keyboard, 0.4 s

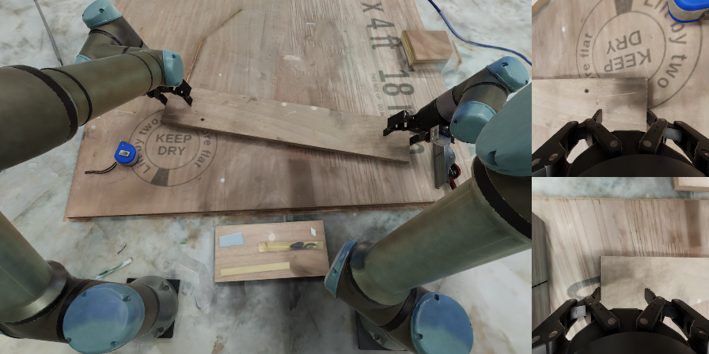R 409 716 409, -30 95 6, -94 -31 17, 88. L -274 717 535, 30 95 -6, -94 31 17, 87. Camera 750, 1 93 36, 100 -1 0

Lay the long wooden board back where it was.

R> a12 f1 s58 L> a12 f1 s58
